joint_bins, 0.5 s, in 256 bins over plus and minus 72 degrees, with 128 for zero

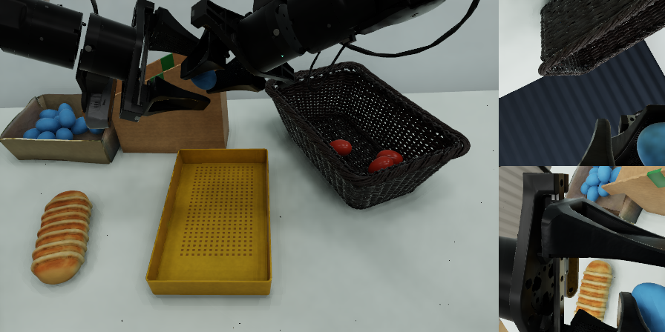R joints 27 123 -79 91 34 -62, 418 75 215, 28 78 -55, 37 -62 -69, 32. L joints -6 120 -70 -83 58 -21, 420 80 211, 24 -86 -45, 89 0 46, 64. Camera 29 13 416, 75 2 -66, 1 -100 -2

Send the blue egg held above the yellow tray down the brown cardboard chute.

128 128 128 128 128 128 53 128 128 128 128 128 128 19
